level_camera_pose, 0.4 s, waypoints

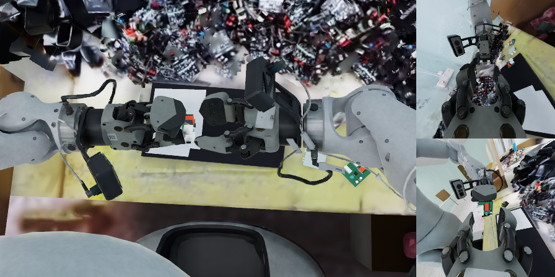R -135 785 131, -100 -1 2, 2 51 86, 55. L -168 784 128, 100 0 -3, -1 87 -50, 35. Camera 942, -16 98 14, 99 16 0
R466696283400499502502551586055 L458696282600500497499587450035

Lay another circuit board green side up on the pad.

R463696282400500502501550586025 L458696282600500497499587450024
